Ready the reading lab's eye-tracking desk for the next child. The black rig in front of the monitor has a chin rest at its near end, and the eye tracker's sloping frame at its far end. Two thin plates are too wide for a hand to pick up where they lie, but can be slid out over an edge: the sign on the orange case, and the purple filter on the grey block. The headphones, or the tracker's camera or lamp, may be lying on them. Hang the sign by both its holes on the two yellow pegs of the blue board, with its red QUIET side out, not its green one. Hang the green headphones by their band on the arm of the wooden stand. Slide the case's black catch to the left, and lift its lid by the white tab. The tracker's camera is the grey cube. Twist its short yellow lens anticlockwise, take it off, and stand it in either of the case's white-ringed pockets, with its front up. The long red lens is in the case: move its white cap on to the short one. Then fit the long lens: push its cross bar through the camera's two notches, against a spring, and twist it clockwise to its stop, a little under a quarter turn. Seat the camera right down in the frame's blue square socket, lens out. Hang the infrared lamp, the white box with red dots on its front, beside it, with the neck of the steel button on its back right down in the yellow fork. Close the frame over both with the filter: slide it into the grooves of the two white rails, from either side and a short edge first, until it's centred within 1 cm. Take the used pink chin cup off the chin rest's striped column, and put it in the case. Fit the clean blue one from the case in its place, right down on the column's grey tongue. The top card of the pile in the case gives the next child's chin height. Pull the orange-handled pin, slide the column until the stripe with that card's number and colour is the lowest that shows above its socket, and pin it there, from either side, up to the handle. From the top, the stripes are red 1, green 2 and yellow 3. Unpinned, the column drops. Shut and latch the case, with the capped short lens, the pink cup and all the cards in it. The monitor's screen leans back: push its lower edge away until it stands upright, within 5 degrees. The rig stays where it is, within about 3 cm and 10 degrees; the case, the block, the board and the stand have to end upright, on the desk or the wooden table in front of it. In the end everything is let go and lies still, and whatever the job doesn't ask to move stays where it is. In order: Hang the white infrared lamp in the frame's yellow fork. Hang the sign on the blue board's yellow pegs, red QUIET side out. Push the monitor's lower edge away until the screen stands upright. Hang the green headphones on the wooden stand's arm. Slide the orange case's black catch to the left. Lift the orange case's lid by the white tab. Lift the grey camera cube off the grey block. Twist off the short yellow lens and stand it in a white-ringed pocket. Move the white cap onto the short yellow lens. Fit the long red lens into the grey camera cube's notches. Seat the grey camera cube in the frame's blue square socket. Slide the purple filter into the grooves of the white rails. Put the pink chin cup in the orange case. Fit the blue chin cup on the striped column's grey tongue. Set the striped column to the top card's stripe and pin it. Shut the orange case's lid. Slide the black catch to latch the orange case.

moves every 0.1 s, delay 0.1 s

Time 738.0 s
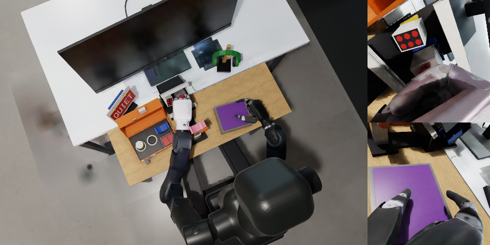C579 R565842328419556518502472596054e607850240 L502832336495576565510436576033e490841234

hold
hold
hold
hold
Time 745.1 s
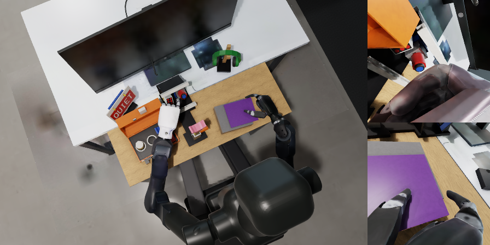C579 R577845335419555519504473596054e617849245 L493816327523562575518422559039e473837225

R501487502 L482499494e479488490
L497506499
L501505500
L500504500
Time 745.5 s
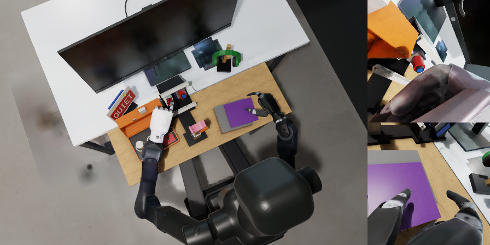C579 R577839335419555520504471596054e618849247 L488813324524560576521420557039e465832221

L500504500
L500503500
L499502500
hold
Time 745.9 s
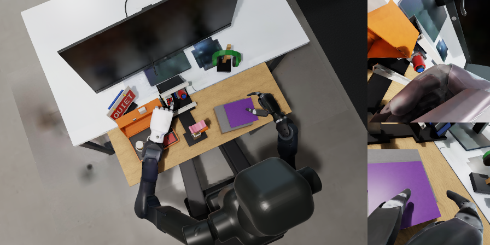C579 R577840335419555519503471596054e619849247 L488814324524561576521421557039e464832221

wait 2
R503497500496497505468 L508492490498502506540
R505494500492494508468 L516484480496504511540
R508494502493495507488 L518479478498506512522
R509493503494495507500 L517477479499505512508e475477499
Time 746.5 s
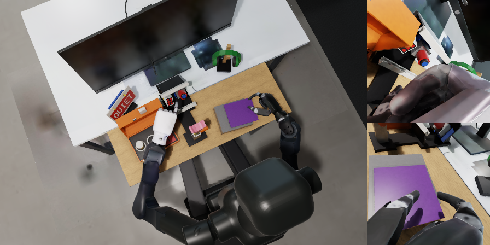C579 R578839335414550511500479598026e621848249 L492811320522566572529425559077e462830221

R509494502492494508500 L518479477497505514500e473473502
R508495502493495506500e504498514 L517480479497505514500
R508494503492495507500e502498515 L517477480498506514500
R507493502490494510500 L520477478497507515500
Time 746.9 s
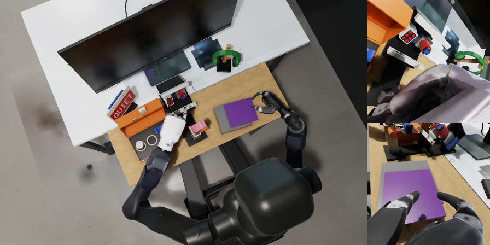C579 R582837334409541498494490599026e625847254 L498805312515573567545435561081e454822222

R507495503493496507500 L515480483499505512500
R508496503491497507500 L515480485499505513500
R507496501487495509500 L517482483497506516500
R508498502485496509500 L520479484498508518500
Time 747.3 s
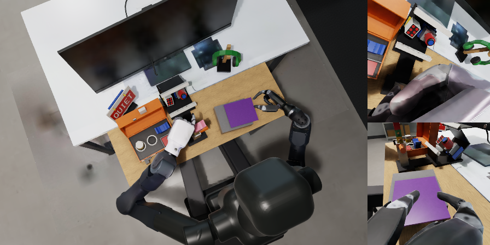C579 R584835334405527486487504599026e627846258 L505799304506579561560448561081e449813229

R509498503485497509500e520492510 L519479487498509519500
R508500503484498508500e561475502 L517482491497509519500
R508505502482499505500 L516483494498508519500
R514517498480499497500 L516486496498508519500
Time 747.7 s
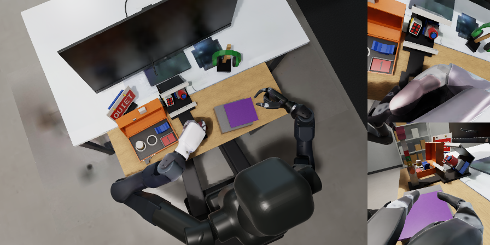C579 R585830335402503478480521596026e639840262 L511794299492583555576469557081e447798241

R516518497480500495500e562452510 L517487496498509519500e501442531
R512513498481502496500 L517488496498510519500e503438528
R510512498481502496500 L514488497497509519500
R508511497482502495500 L507490500500505512500
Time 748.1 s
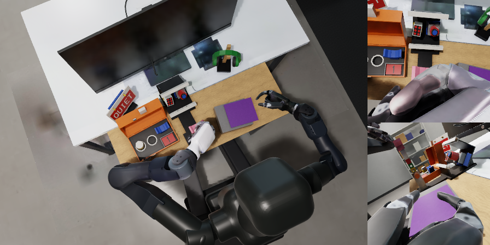C579 R588834335402495480481548586026e662824265 L518792296478583551587493549081e448780252

R507510497482503494500 L504492502502502505500e501472504
R506508497482504494500e523456521 L501498500e496476497
R505508497483503493500 L498497501
R504506499484503493500 L498497502
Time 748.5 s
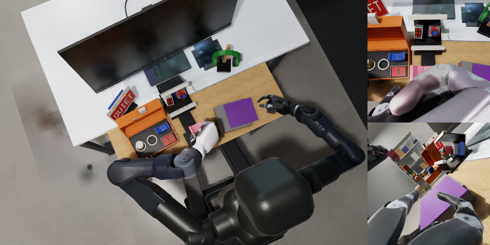C579 R590838334401494488487571569026e671809272 L520791296474582551589500546081e450770255

R503505500484504494500 L499498501
R503505499483503494500 Le496482495
R503505499483503494500e502464525 Le496479494
R503504500484504494500 L497499501
